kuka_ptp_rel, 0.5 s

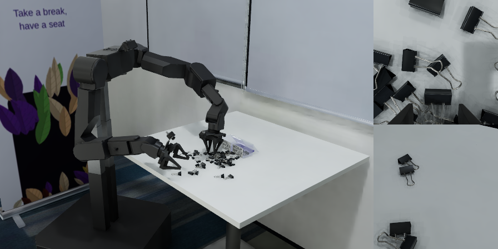R joints 4 5 -1 -105 -5 0 32, 447 -230 69, 94 0 -34, 0 -100 0, 99. L joints 76 -3 -103 44 53 -58 -40, 513 -16 42, -4 -16 -99, -95 30 -1, 34. Camera 987 -1670 802, -32 88 -34, 94 34 0

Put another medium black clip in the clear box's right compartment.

L: PTP_REL {A1 -0.71, A2 0.57, A3 -0.23, A4 -1.08, A5 -1.26, A6 0.08, A7 1.29}
L: GRIP(35.3)
